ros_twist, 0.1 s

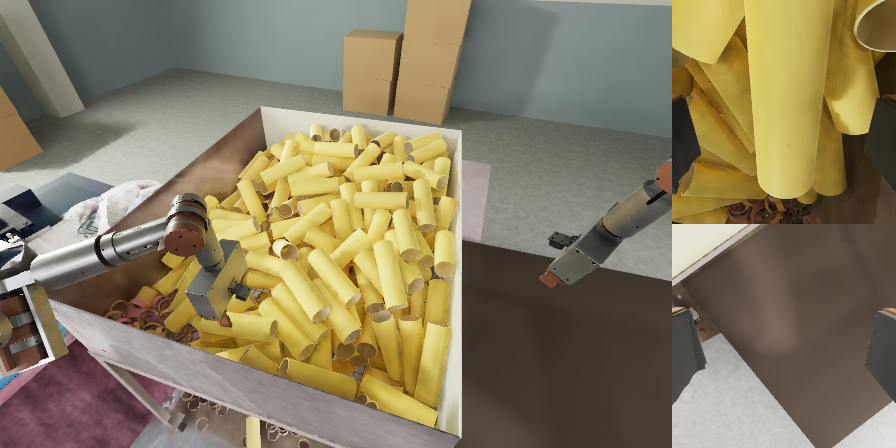R 581 -452 124, 28 0 -96, 60 -78 18, 72. L 572 240 7, -1 -4 -100, -98 19 0, 72. Base. Camera 148 2 626, 75 0 -66, 0 -100 -1

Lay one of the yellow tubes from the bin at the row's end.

right_twist: {linear: {x: 0.000, y: 0.000, z: 0.000}, angular: {x: 0.00, y: 0.00, z: 0.00}}
right_gripper: {position: 0.072}
left_twist: {linear: {x: -0.041, y: -0.012, z: -0.176}, angular: {x: 0.01, y: 0.11, z: 0.03}}
left_gripper: {position: 0.072}
cmd_vel: {linear: {x: 0.000, y: 0.000}, angular: {z: 0.00}}
